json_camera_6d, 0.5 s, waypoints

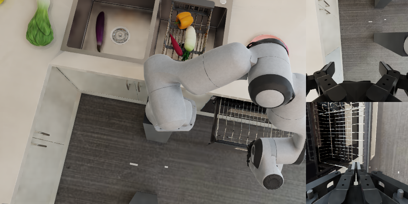R 445 212 1336, 7 -21 97, -16 96 22, 3. L -380 386 902, 0 20 98, 98 20 -4, 85. Camera 1498, 0 -22 -98
{"right": {"position": [0.445, 0.212, 1.336], "rotation": [0.984, 0.173, -0.037, -0.161, 0.962, 0.222], "gripper": 0.003}, "left": {"position": [-0.380, 0.386, 0.902], "rotation": [0.200, -0.960, 0.197, 0.980, 0.197, -0.037], "gripper": 0.085}}

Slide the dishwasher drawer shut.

{"right": {"position": [0.444, 0.264, 1.441], "rotation": [0.983, 0.181, -0.033, -0.146, 0.877, 0.458], "gripper": 0.000}, "left": {"position": [-0.380, 0.386, 0.902], "rotation": [0.200, -0.960, 0.197, 0.980, 0.197, -0.037], "gripper": 0.085}}
